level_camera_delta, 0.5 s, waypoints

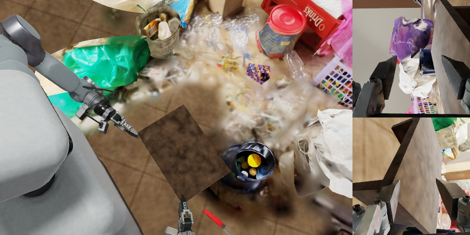R 20 1190 81, -13 39 91, 16 -90 41, 47. L -154 1147 324, 78 1 -62, -1 100 1, 55. Camera 1371, 0 95 33, 100 0 0

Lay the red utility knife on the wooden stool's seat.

R589464459436524521495 L496479514500500500501
